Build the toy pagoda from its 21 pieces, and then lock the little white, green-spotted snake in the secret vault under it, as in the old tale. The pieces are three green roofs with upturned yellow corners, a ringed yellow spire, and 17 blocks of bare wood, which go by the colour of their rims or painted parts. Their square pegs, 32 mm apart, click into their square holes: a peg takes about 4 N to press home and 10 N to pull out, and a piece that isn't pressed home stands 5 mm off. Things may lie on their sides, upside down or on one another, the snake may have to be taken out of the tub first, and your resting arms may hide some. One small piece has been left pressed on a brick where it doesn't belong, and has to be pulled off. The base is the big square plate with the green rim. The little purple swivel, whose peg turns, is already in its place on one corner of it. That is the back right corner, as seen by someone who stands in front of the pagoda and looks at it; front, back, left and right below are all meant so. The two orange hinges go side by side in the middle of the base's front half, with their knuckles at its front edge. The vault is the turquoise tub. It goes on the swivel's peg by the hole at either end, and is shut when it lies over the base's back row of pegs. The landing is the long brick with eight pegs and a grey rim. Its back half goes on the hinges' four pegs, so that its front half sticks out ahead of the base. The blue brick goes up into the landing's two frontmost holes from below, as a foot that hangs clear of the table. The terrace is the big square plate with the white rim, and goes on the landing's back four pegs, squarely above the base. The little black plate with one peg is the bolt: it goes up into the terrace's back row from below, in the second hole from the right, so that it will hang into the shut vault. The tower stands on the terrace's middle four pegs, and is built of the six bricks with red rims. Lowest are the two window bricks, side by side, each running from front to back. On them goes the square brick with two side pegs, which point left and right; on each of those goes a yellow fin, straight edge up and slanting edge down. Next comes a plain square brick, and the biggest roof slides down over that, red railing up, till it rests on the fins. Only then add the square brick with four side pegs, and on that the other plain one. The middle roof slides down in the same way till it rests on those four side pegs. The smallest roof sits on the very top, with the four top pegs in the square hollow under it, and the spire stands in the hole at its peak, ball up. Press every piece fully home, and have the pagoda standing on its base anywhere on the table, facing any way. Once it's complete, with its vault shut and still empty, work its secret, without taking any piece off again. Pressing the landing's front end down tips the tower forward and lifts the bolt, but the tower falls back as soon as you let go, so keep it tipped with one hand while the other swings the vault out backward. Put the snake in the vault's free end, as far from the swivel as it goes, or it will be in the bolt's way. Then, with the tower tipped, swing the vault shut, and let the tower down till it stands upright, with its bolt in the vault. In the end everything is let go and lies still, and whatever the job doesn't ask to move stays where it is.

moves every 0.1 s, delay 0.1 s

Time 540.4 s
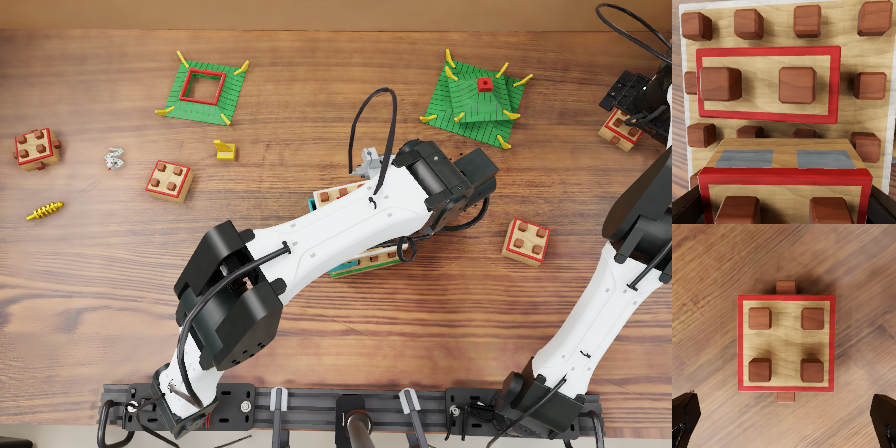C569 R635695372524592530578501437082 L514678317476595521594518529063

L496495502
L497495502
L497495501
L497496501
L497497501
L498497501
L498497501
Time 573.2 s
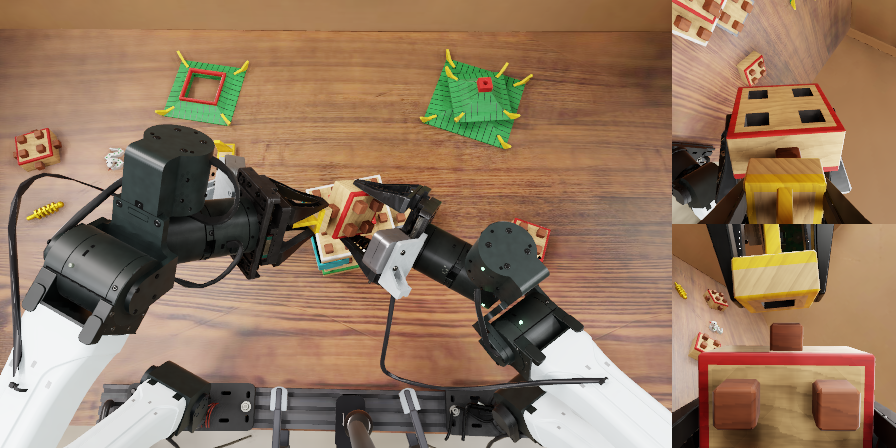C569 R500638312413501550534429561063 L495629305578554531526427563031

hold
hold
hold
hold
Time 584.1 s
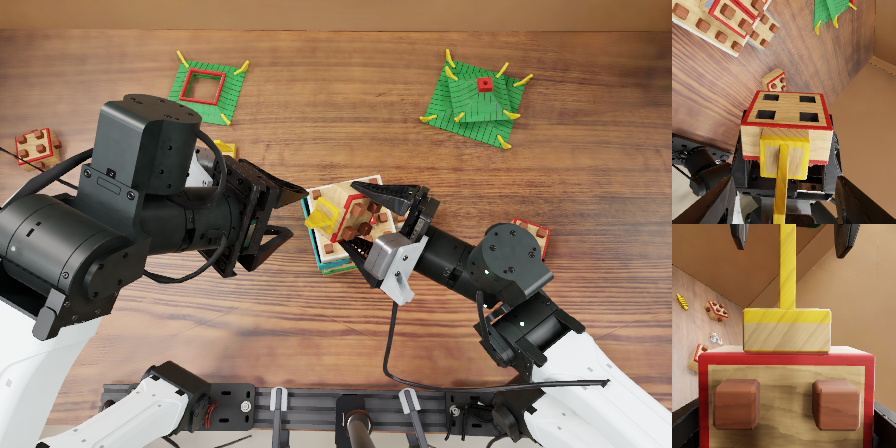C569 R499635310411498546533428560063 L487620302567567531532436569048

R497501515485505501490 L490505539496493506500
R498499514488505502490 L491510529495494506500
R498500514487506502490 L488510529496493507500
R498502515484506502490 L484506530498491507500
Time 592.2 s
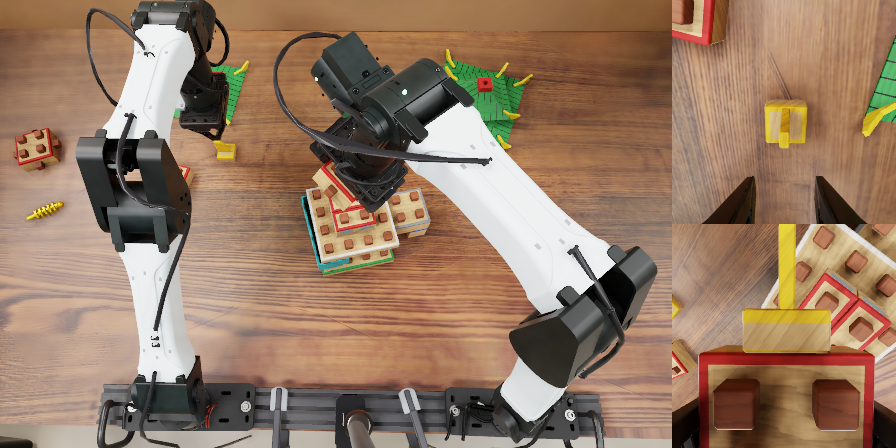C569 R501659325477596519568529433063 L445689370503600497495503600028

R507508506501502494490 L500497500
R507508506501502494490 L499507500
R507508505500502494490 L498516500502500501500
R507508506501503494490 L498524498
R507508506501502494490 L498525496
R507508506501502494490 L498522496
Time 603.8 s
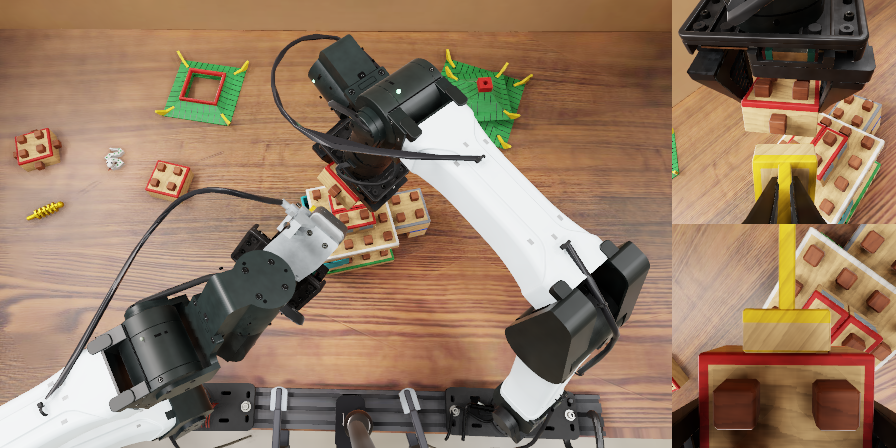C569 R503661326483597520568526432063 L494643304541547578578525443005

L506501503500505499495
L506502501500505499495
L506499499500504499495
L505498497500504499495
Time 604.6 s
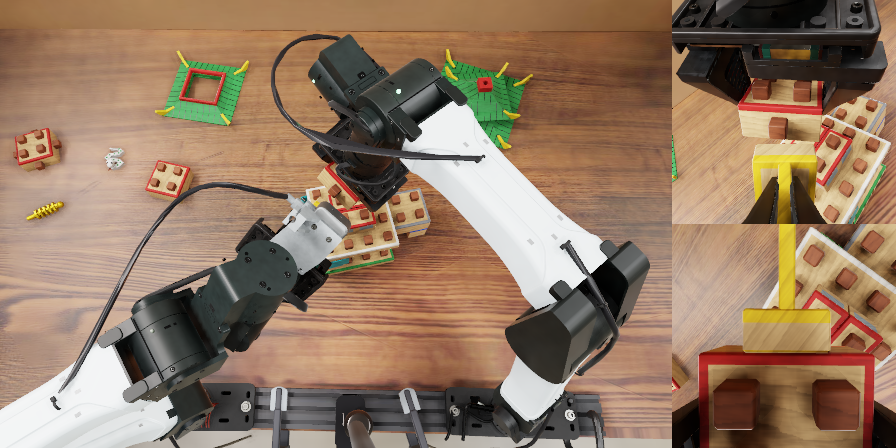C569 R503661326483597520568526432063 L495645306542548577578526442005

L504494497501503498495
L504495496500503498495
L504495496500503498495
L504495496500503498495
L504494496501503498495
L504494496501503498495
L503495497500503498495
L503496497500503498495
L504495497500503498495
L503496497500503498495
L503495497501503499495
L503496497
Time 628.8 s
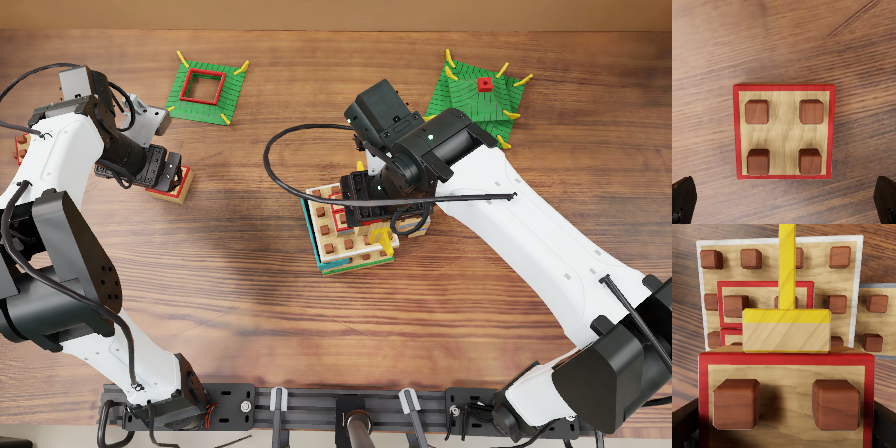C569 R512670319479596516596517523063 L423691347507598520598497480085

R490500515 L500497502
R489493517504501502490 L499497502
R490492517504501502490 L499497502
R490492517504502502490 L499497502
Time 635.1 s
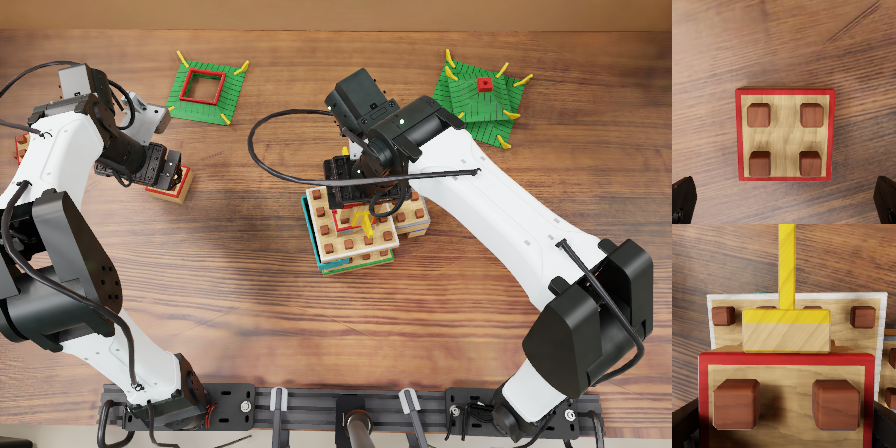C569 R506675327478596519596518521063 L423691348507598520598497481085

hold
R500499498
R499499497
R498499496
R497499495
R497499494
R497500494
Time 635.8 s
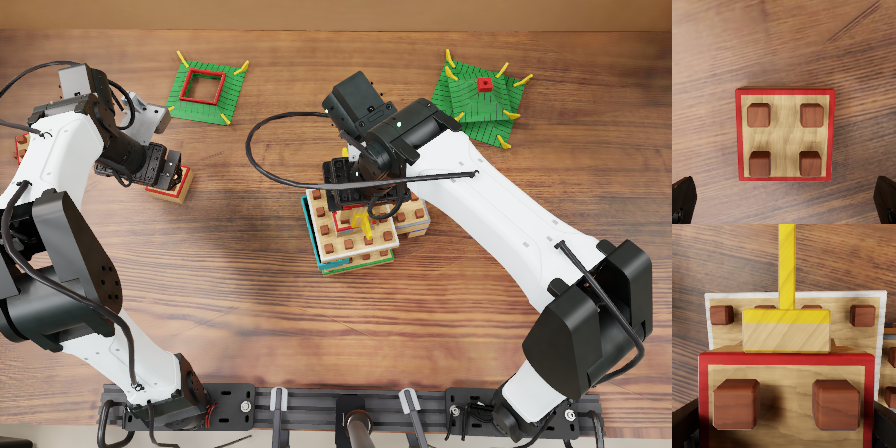C569 R506675327479596520596516521063 L423691348507598520598497481085

R497500494
R497501494498499502490
R497501494498499502490
R497501494497499502490
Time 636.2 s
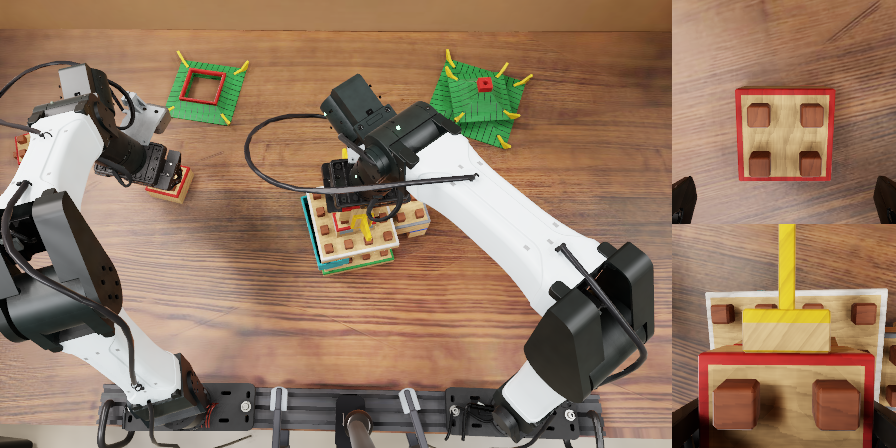C569 R506675327480596521597516521063 L423691348507598520598497481085

R497500495497499502490
R497500495497499502490
R497500495497499502490
R497500494497499502490
R497500495497499502490
R497500495497499502490
R497500495497499502490
R497500495497499502490
R497500495498499502490
R497500495498499502490
R498501496
R499501497
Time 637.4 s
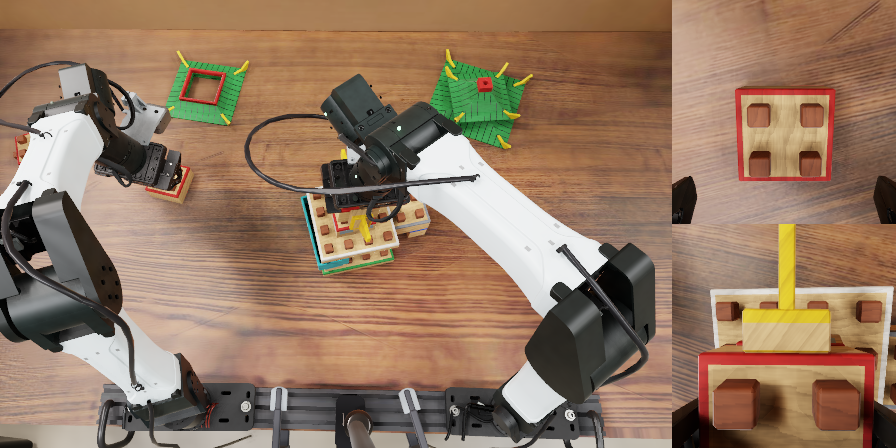C569 R506675326478596520596518521063 L423691348507598520598497481085

R499501497
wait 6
R499501499502500498490
R500501499506500497490
R500501499508500495490
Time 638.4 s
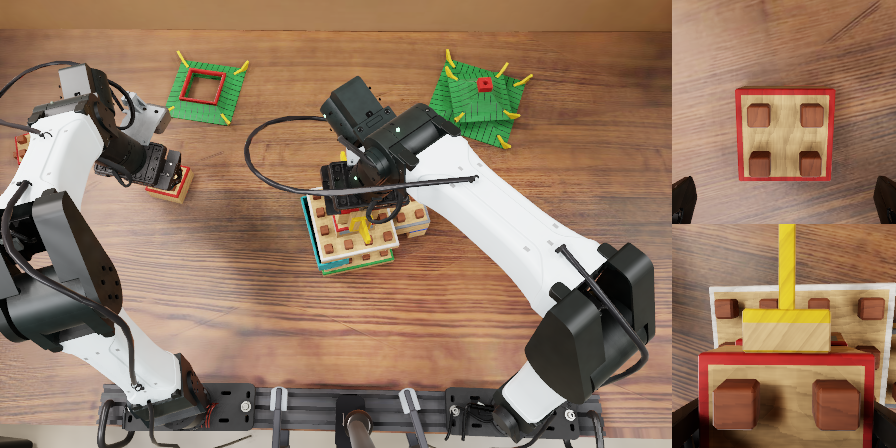C569 R506675326479596520596517521063 L423691348507598520598497481085

R500502499509500494490
R501502499509500494490
R501503500510501494490
R502503500509501494490
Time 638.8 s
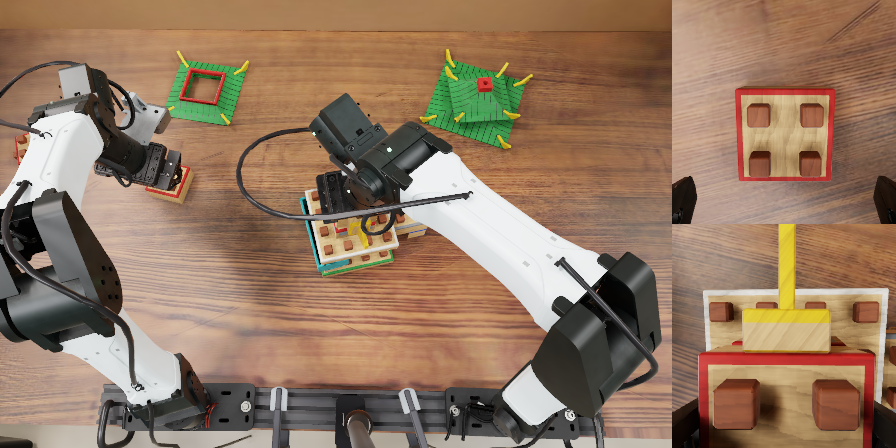C569 R505676325484594529597510523063 L423691348507598520598497481085

R502503500508501493490
R503504500506501494490
R503505500504501495490
R504506499501501496490
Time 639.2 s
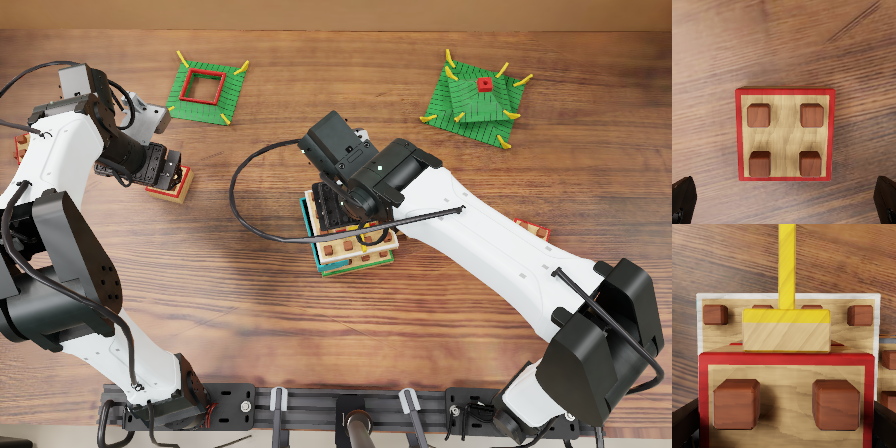C569 R505677325489593536597502524063 L423691348507598520598497481085

R504508498500501496490
R506513496498501496490
R507518494496500495490
R508523492494500494490
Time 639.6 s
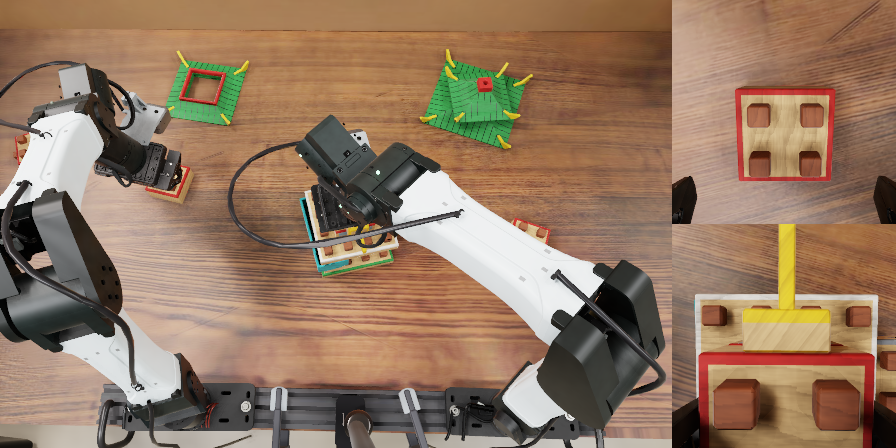C569 R505677325490592538597501524063 L423691348507598520598497481085

R510527490492500492490
R509527490492500493490
R510530489491500492490
R511534488490500491490
R511536487489500491490
R511536487489500491490
R512538485488500490490
R513541484487500489490
R514544483486500489490
R514546482486500488490
R514545482486500488490
R513544483486500489490
R513544483486500489490
R513544483486500489490
R513544483486500489490
R513544483486500489490
R513544483486500489490
R513544483486500489490
R514544482486500488490
R515548481485500488490
R515551480484500487490
R516554479484500487490
R517557478483500487490
R517560477482500486490
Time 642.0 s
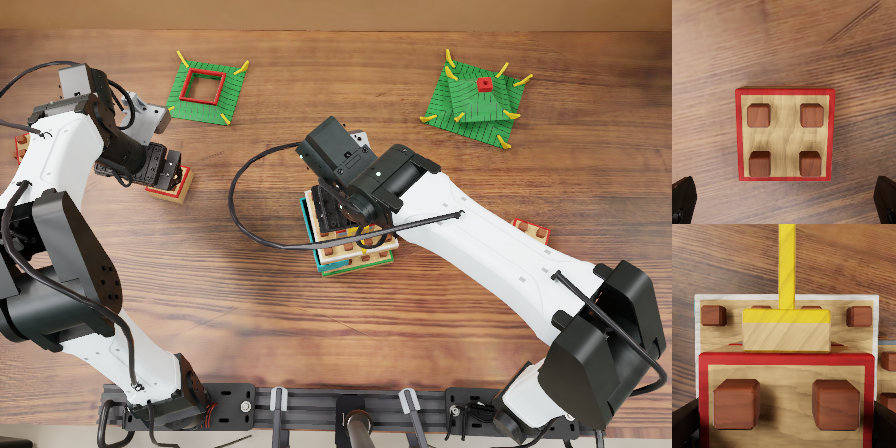C569 R505677325490592538597501524063 L423691348507598520598497481085

R518561476482499486490
R519563475481499485490
R519562474480499485490
R520564473480499485490
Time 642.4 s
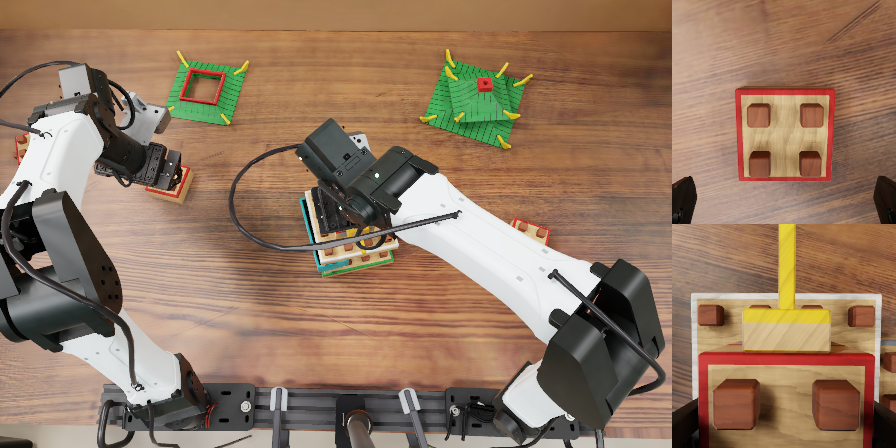C569 R505678325490592538597501524063 L423691348507598520598497481085

R521564472480499485490
R521565472480499485490
R521567472480499485490
R521568472480499485490
R521569472480499485490
R521570472479499485490
R521571472479499485490
R521572472479499485490
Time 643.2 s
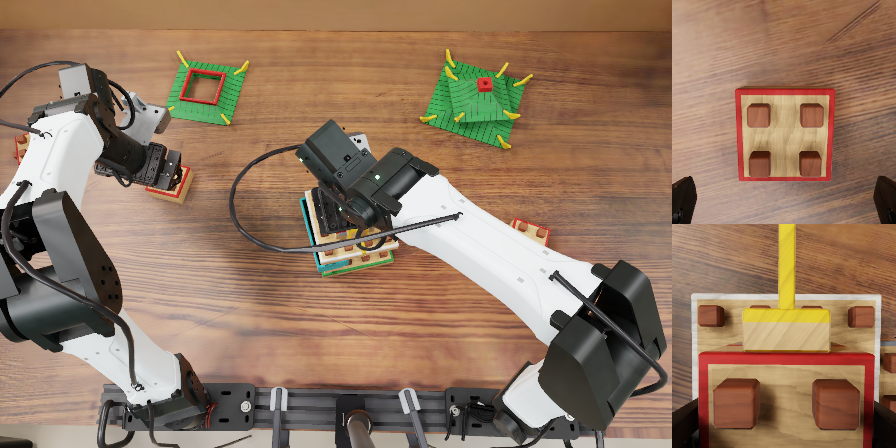C569 R505678325490592539597501524063 L423691348507598520598497481085

R521573472479499485490
R521574471479499485490
R522574471478499485490
R522575471478499484490
R522575471478499484490
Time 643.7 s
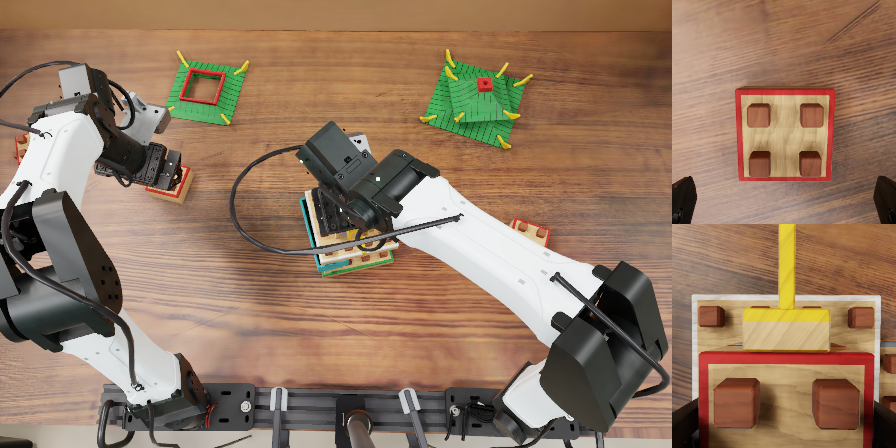C569 R505678325490591539597501524063 L423691348507598520598497481085

R522575471478499484490
R500500500500500500490
hold
R501507499
R501507499
R501507499498500498517 L501509503501501500500
R501508499498500498517 L502518506
R500499499499500499515 L504529506
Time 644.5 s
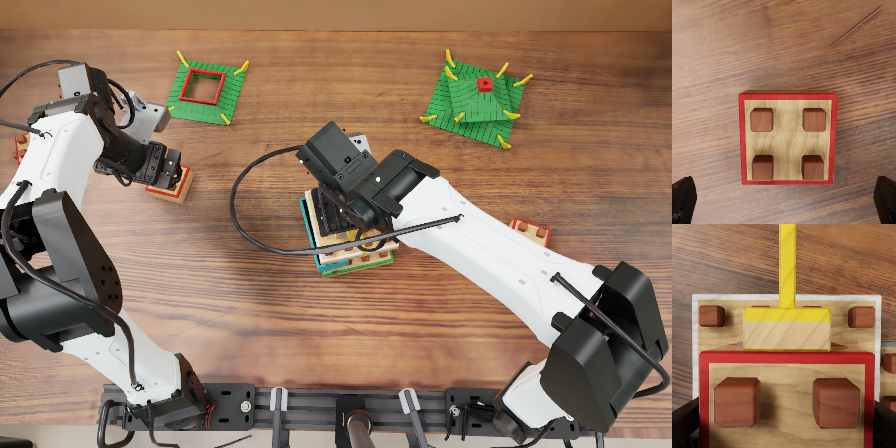C569 R505678325489592538597502524071 L422691349506597523598498480085

R502489503502501499500 L507540501497501499500
R504475501504502499500 L507541496495501498500
R504461499505502500500 L506537494495500498500
R504448510507503502500 L505530494496499498500
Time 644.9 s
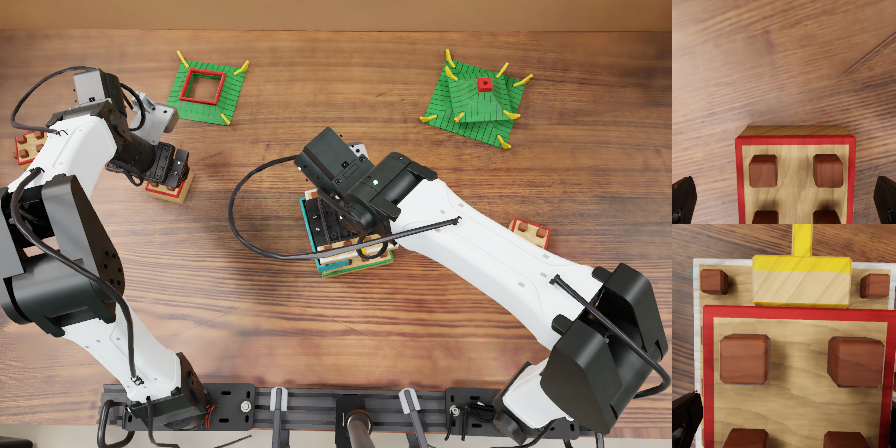C569 R506678320490594533597501526079 L423699354506597525598499479085

R506443522508504503500 L505526493496499499500
R507456525507504502500 L505521492496499499500
R511474536505505500500 L504517491496499499500
R516489546504505498500 L503514490496499499500
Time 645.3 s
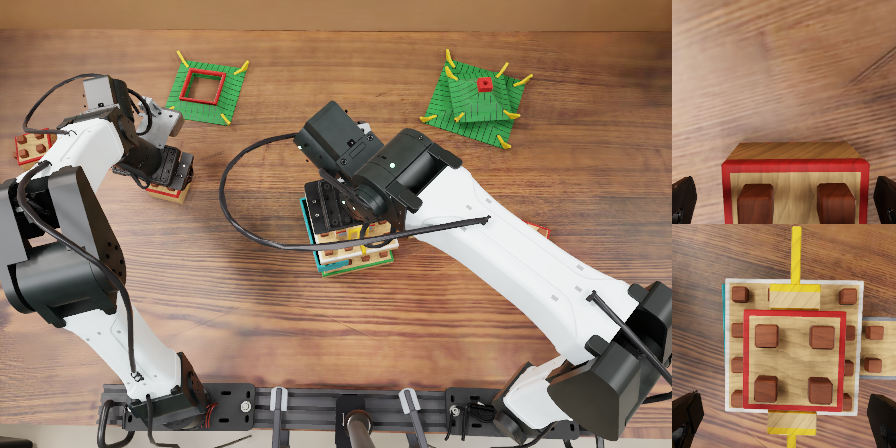C569 R506664321488593535597503525079 L424703355506597525598499479085

R518497554503505497500 L503513490496499499500
R515502543502503496500 L503513490496499499500
R517501542501502496500 L503513489496499499500
R519500545502501496500 L503513490496499499500
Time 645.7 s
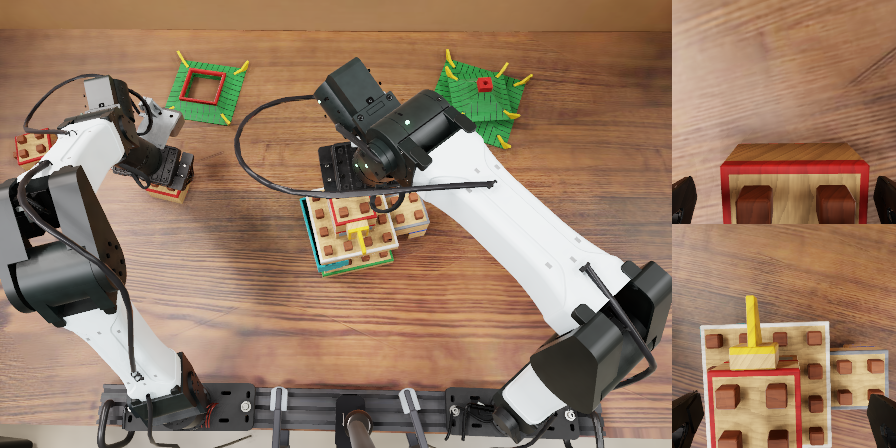C569 R510663332489593536598504520079 L424703355506597525598499479085

R524501552502503496500 L503513490496499499500
R521503541502502496500 L502513490496500499500
R522504540501501496500 L502513490496500499500
R525503542502501497500 L502513490496500499500
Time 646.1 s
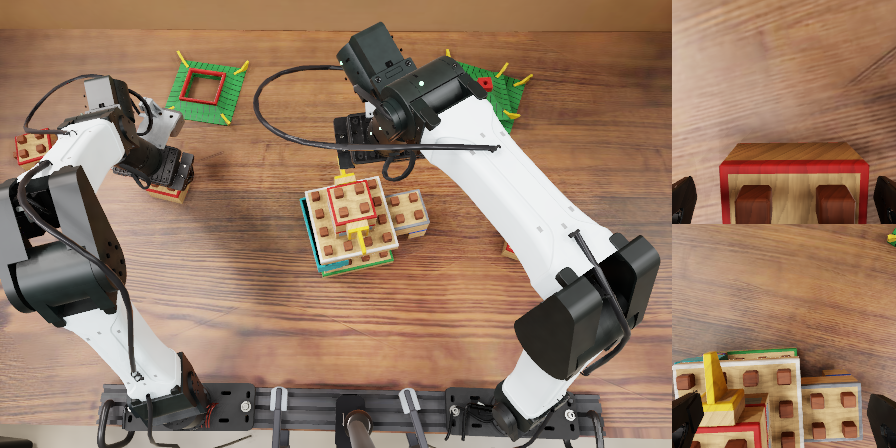C569 R516663342491593536598503517079 L424703355506597525598499479085

R531504549502502497500 L502513490496500499500
R527505539502502496500 L503513490496500499500
R527505537502502496500 L502511492497500499500
R530505538502502496500 L501506495
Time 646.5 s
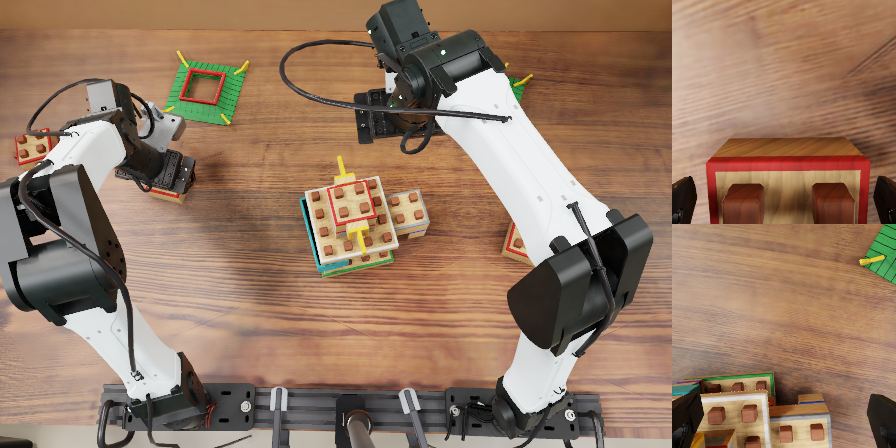C569 R522664352492593536599503515079 L424705353507597523598498479085

R537506544501503496500 L500503497
R532507536501502496500 L500503497
R532509534501501496467 L500503497
R534508535501501496467 L500503497
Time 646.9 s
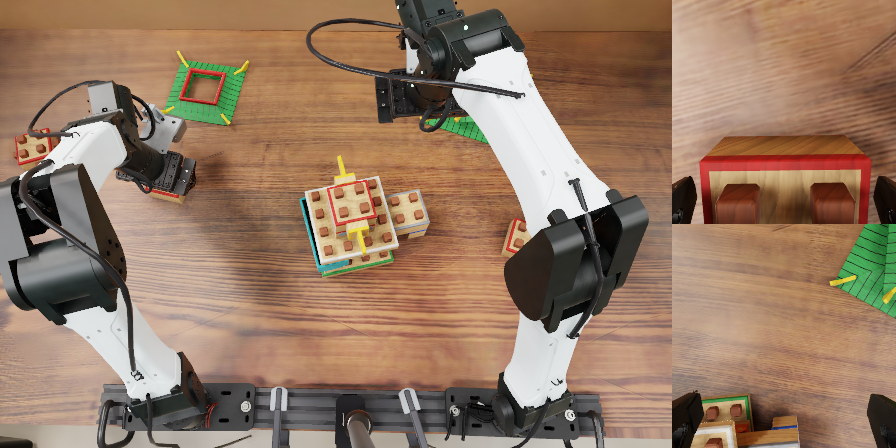C569 R530665361493593536599503513070 L424705353507597522598498479085

R541509540501502497485 L500502498
R536509532501502496500
R537510529501502496500
R539509529501501496500
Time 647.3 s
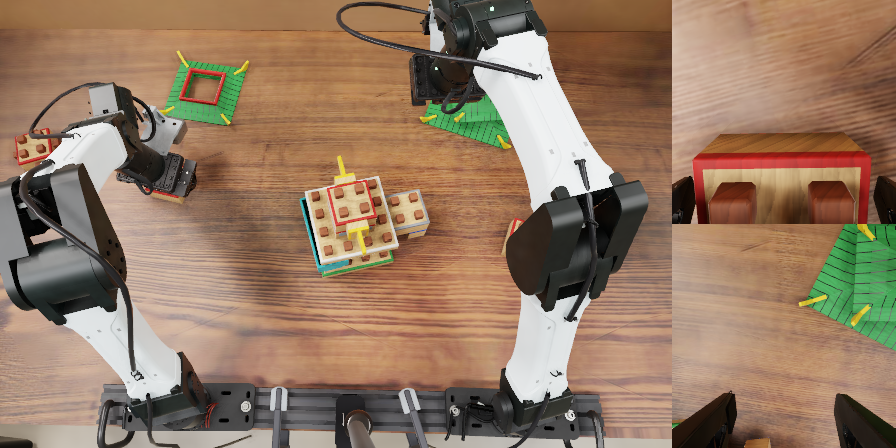C569 R539667368494593536599503510047 L425706352507597522598498479085

R545511533501502497500
R540511527501502496500
R540513525500502496500
R542512526501501496500
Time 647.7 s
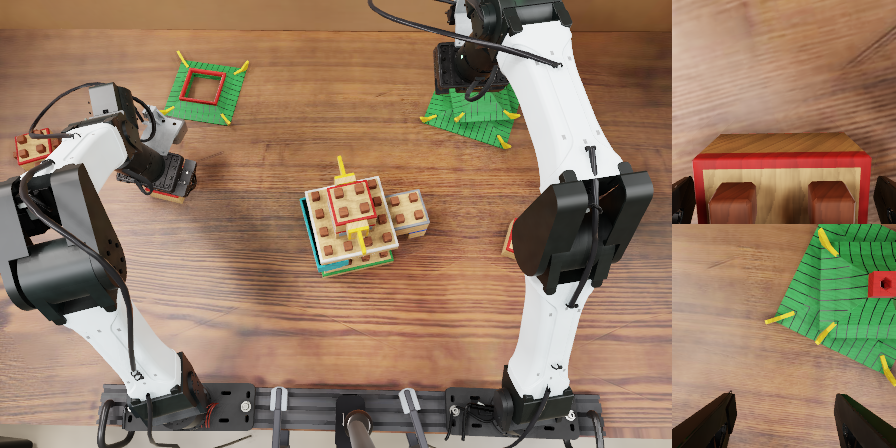C569 R549669375495593537600503508047 L425706352507597522598498479085

R548513528501502497500
R543513523500502496500
R540516521500502496500
R536518520501501496500
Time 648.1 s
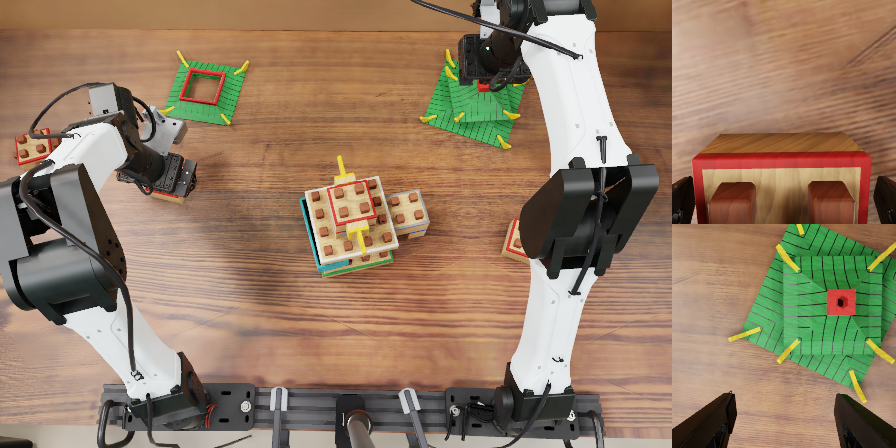C569 R559671380495593537600502506047 L425706352507597522598498479085

R536519520501501497500
R537518519501502497500
R530515516500501497500
R522514515501501497500
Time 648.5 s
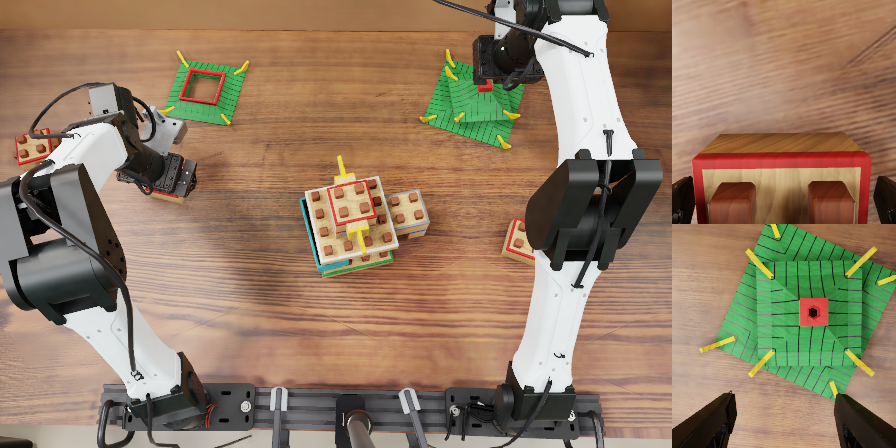C569 R566675383496593537600502506047 L425706352507597522598498479085

R516515514501500497500
R516517513501501496500
R516520511499501496500
R517522509498501496500
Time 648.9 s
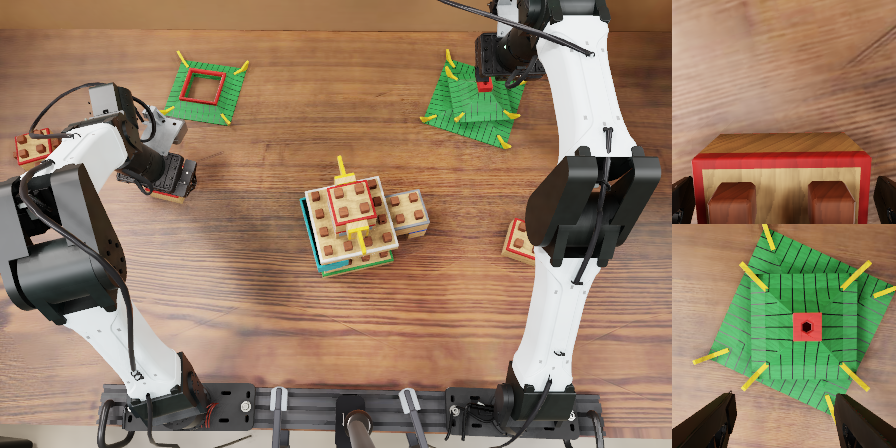C569 R567676386495592539600502506047 L425706352507597522598498479085

R517524508498501496500
R517522509499502496500
R517521507498502497500
R517520505497502497500
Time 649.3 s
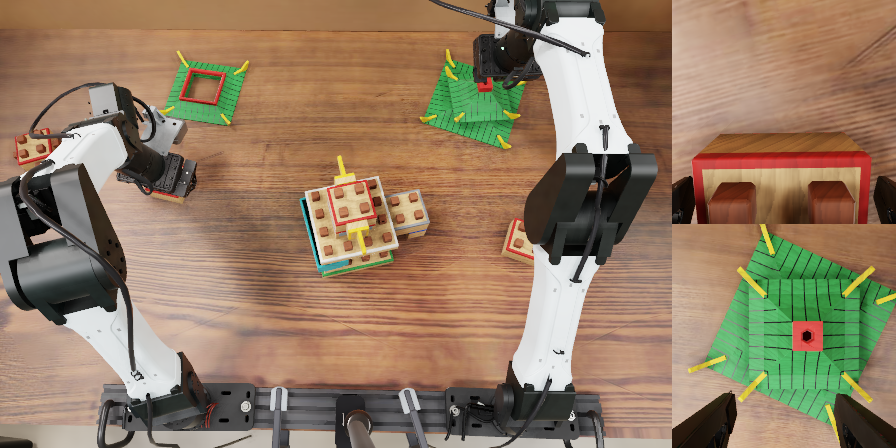C569 R567678387495592540600502507047 L425706352507597522598498479085

R517519504497502497500
R517517504498502496500
R517515504498502496500
R517516504498502496500
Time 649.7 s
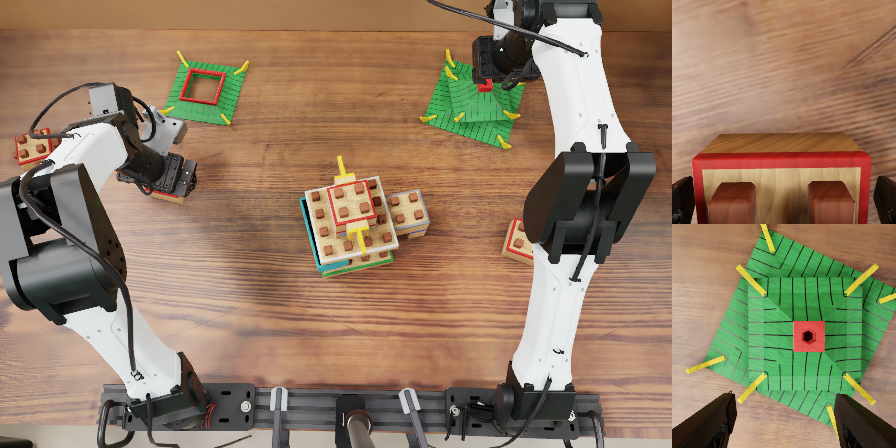C569 R567680387495592539600502507047 L425706352507597522598498479085

R517515504498502496500
R517515504498502496500
R517515504498502496500
R517515504498502496500
R517515504498502496500
R516513504499502497500
R512507503
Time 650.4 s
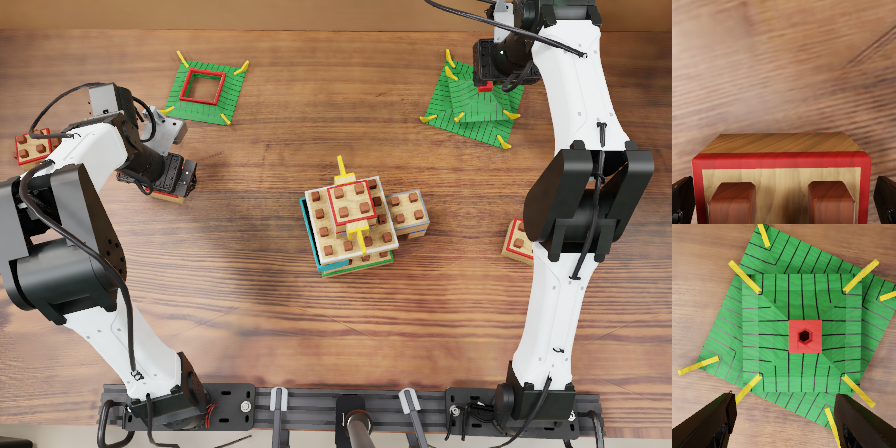C569 R568682387496593538600502506047 L425706352507597522598498479085

R507501501
R503501499
R503501499
R503501499
R503501499
R503501499
R503501499
R503501499
R503501499
R503501499
R503501499
R502501499
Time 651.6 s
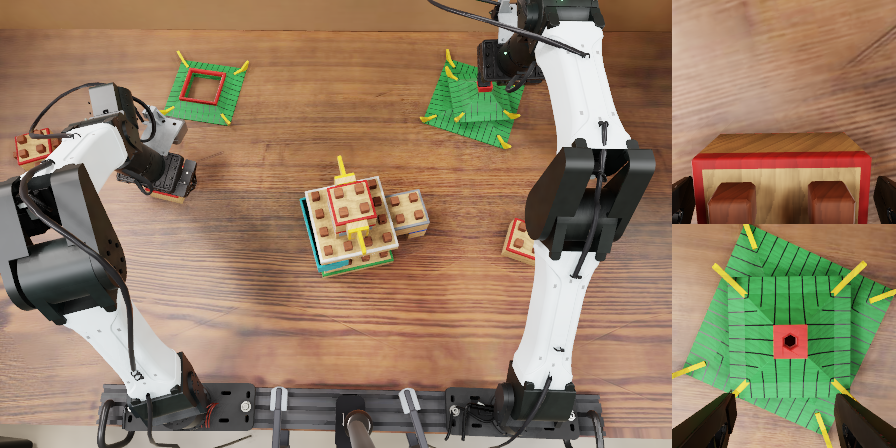C569 R570683388497592538600501506047 L425706352507597522598498479085

R502501499
hold
hold
R501498500
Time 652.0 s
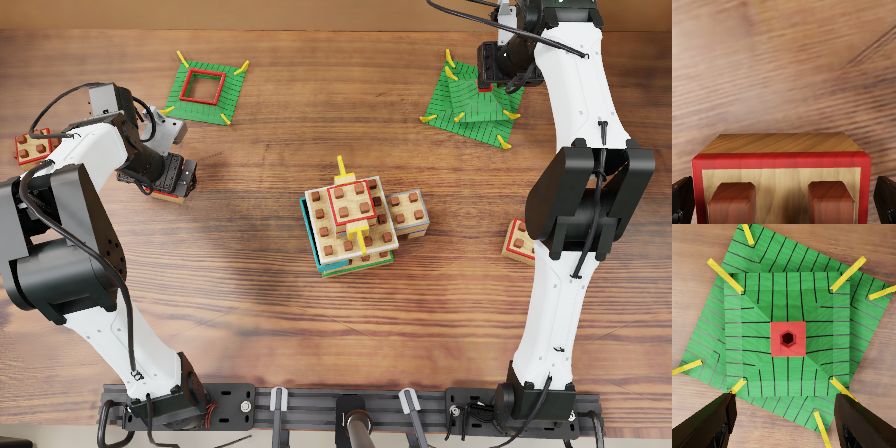C569 R571684388498593537600500505047 L425706352507597522598498479085

R501498500
R501497500
R501497500
R501497501
R500497500
R500497501
R500497501 L499500498
R500497501 L499500497500499500500
R500497501 L499500498
R500497501 L500498500
R500497501 L499497501
R500497501 L499497500
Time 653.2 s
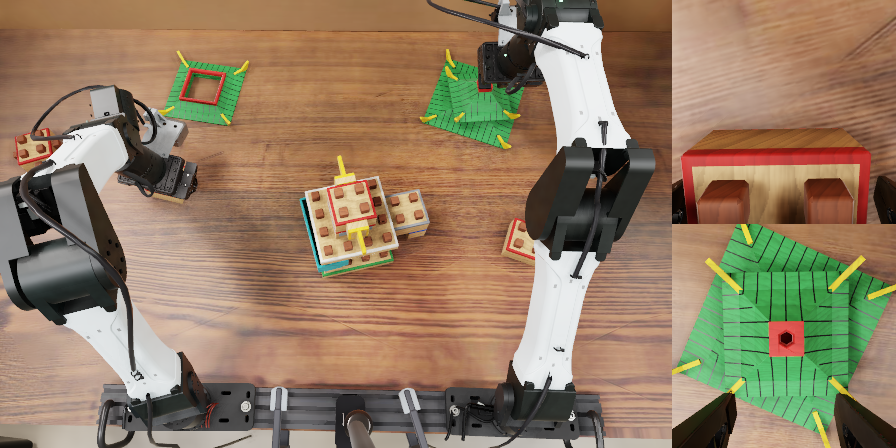C569 R571684388498593537600500505047 L425707351507597521598497479085

R500497501 L499497500
R500497501 L499497501
R500497501 L499496501
R500497501 L499496501
R500497501 L499496501
R500497501 L499496501
R500497501 L499496501
R500497501 L499496501
R500497501 L499496501
R500497501 L499497501
R500497501 L499497501
R500497501 L499497501
R500497501 L499497501
R500497501 L499497501
R500497501 L499497501
R500497501 L499497501
R500497501 L499497501
R500497501 L499497501
R500497501 L500497501
R500497501 L499497501
R500497501 L499497501
L500498501
L500498501
L499498501
L500498501500500501460
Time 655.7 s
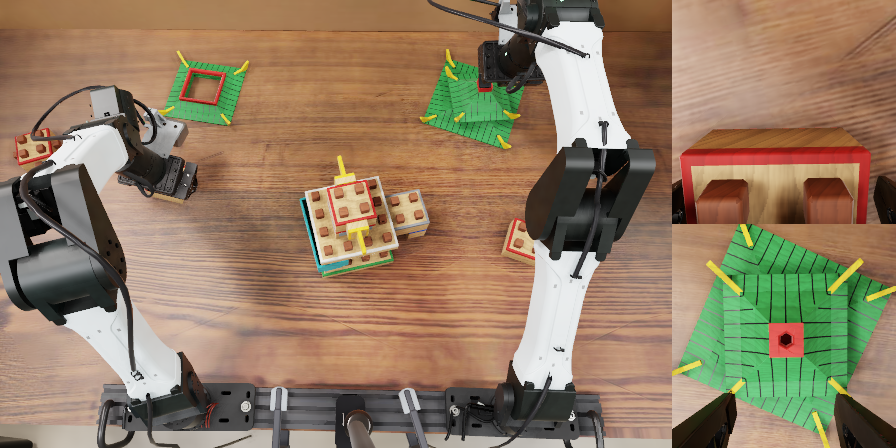C569 R571684388498593538600500505047 L425707351507597521598497479085

L500498501500500500460
L500498500500500500460
L500498501500500500460
L500498501500500500460
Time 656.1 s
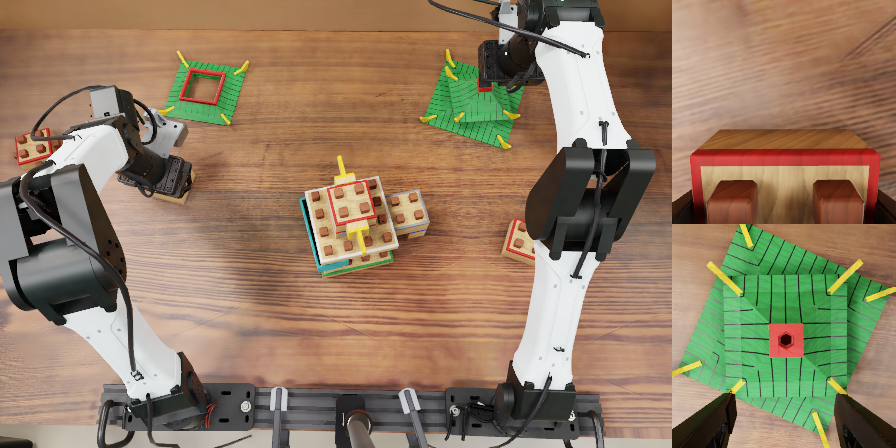C569 R571683388498592538600500505047 L425707351507597521598497479063

L500498501500500500460
L500498501
L500498501
L500498501
L500498501
L500498501
L500498501
L499498502
L499498502
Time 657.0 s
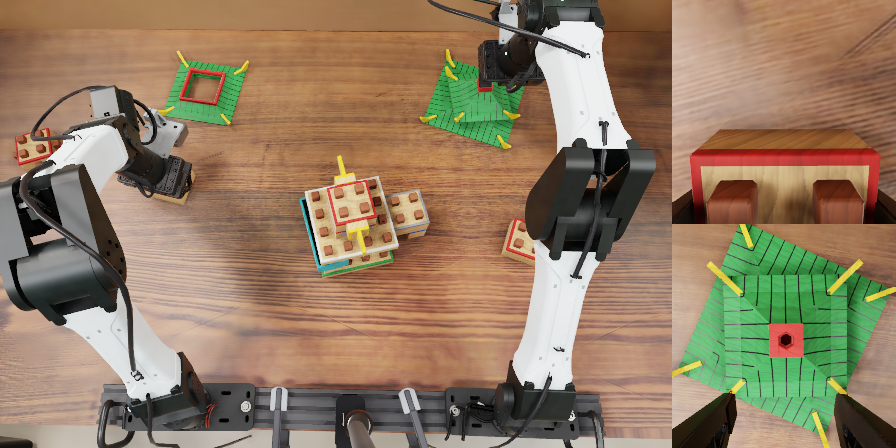C569 R571683388498592538600500505047 L425707351507598521598497479063

L499498502
L499498502
L499498502
L499498502
L499498502
L499498502
L499498502
L499498502
L499498502
L499498502
L499498502
L499498502
L499499502
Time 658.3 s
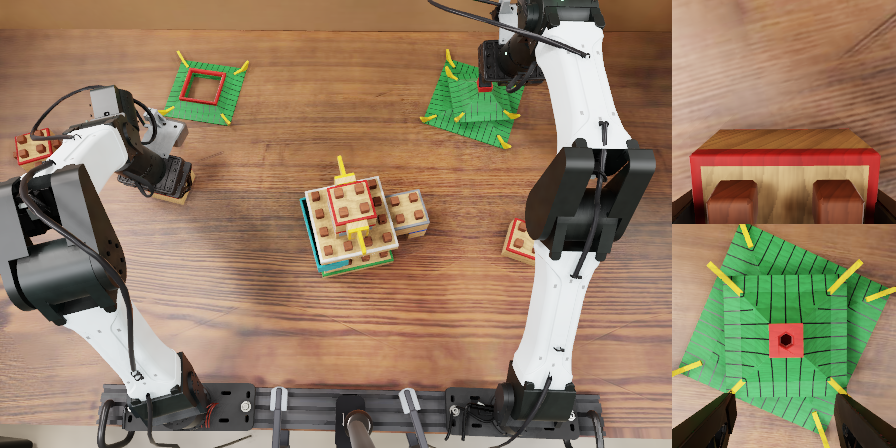C569 R571683388498592538600500505047 L425707351507598521598497479063

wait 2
R506492492500502500500 L500485501
R513483484500503500500 L500471501
R522472469501506500500 L504451508501499501490
R528458458503508500500 L508439516502498502490
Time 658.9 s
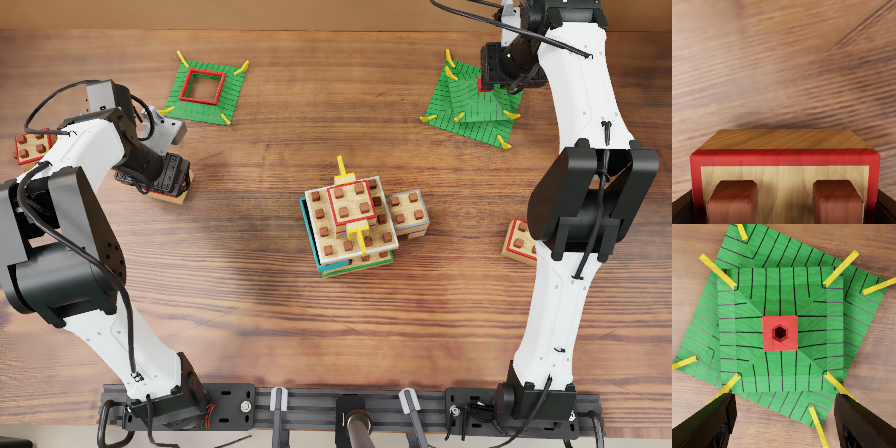C569 R573684385498593536600500504047 L425702350508598518598496479063

R526453458506508499500 L513443518502497502490
R521458462507507499500 L518453517501496503490
R516470463504506500500 L519463513499496503490
R510485472501505500500 L513476509499496503490
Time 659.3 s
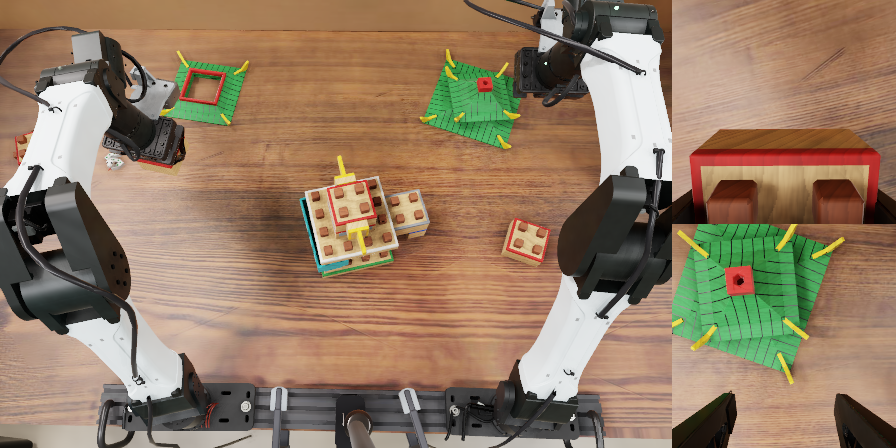C569 R581671373502592540600499496047 L429682354508598518598496481063

R511488471501505500500 L512478507499496503490
R511489465502506500500 L515478502496495503490
R513484459503507500500 L519472504497495503490
R510483469504506500500 L514482507498496503490
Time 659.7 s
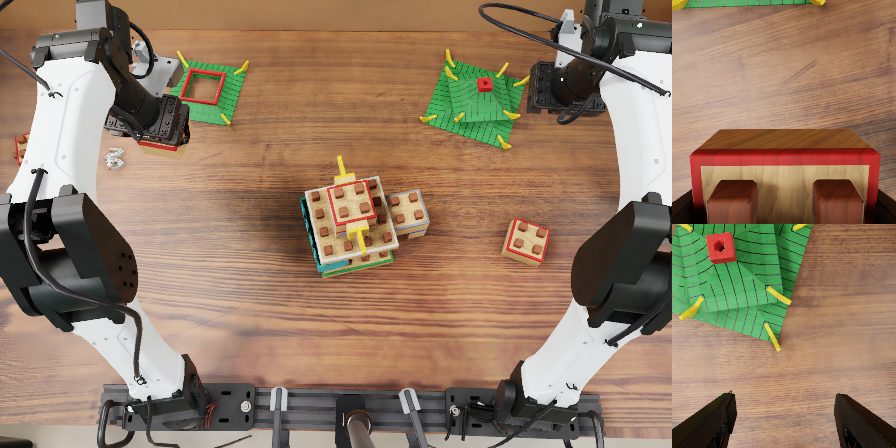C569 R584668363504592539600499492047 L435670355506598518599497484063

R509485469504505500500 L516487504497496503490
R508493464502506500500 L519488499495495504490
R510495456501507500500 L525485498495495505490
R507493468502505500500 L518493502496495504490
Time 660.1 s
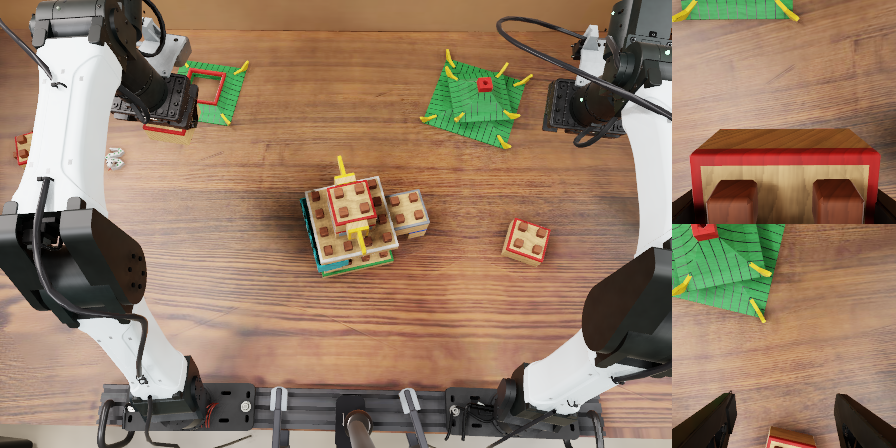C569 R587664352507591541599499486047 L441659354505598518599498487063

R506494468503505500500 L522502502497493505490
R505501463502506500500 L528510500496492505490
R506503456502507500500 L538511497495491506490
R505500468503505500500 L528511499496492505490
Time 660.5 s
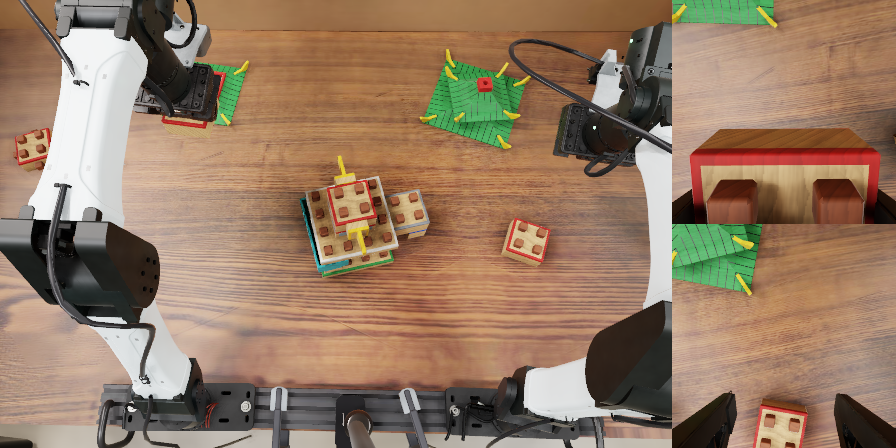C569 R589663341509590542598499481047 L451654353502598518600500491063

R504502468503505500500 L526511499499491506490
R503509464502506500500 L529512498500490507490
R503512456501507500500 L535513495500489508490
R502507468502506500500 L527514494499491506490
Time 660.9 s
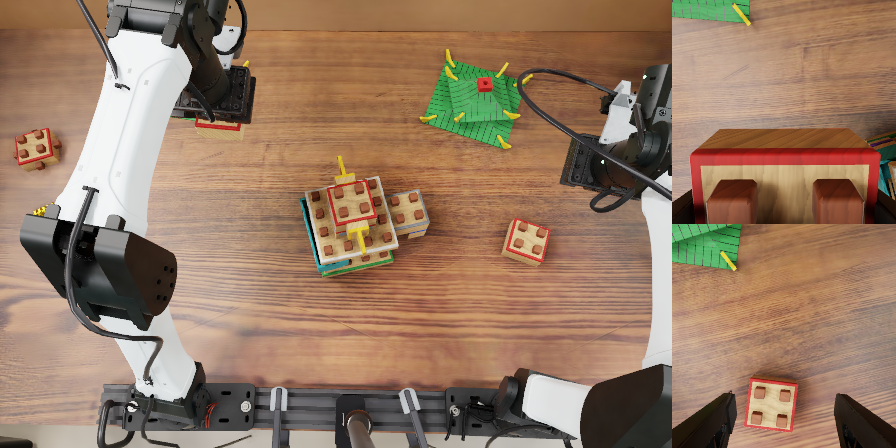C569 R591663330512589544597499476047 L462654352498598519600503497063

R502509471502505500500 L525514492500490506490
R501515469501505500500 L526514490501489507490
R500519463501506501500 L532512487503489507490
R500513472501505500500 L525510489503491506490
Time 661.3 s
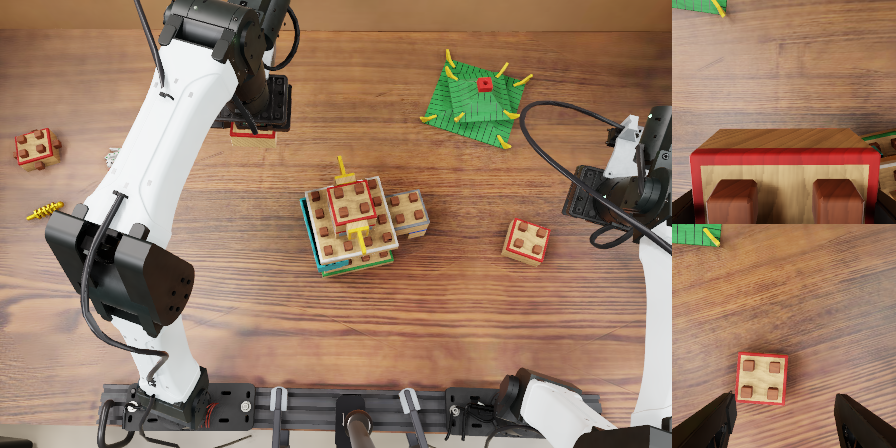C569 R591665319515588545596499471047 L474655349494598521600505503063

R500508485501503500500 L522508487504490505490
R499508493 L524505485506489505490
R499509495 L529505482507489506490
R499507495 L523505486506491505490
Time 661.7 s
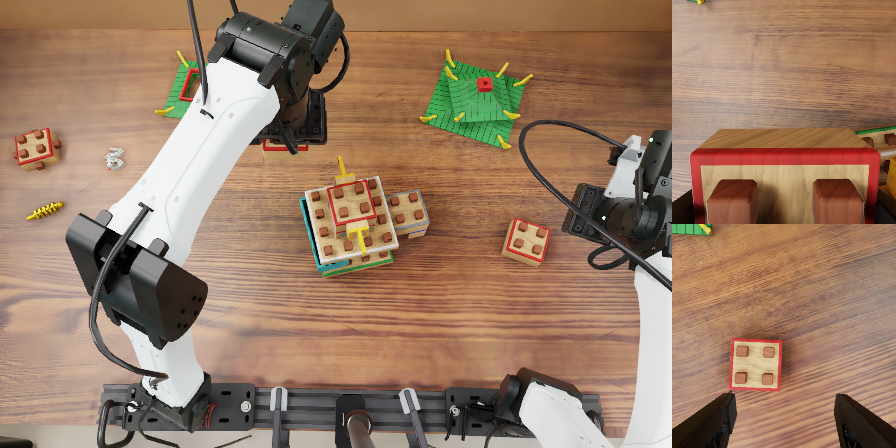C569 R591666315516588546595499468047 L485656344491597524599506510063

R500506496 L520506485506491505490
R499506496 L521506483506490505490
R499506496 L526505479507490506490
R499506496 L520506483506492505490
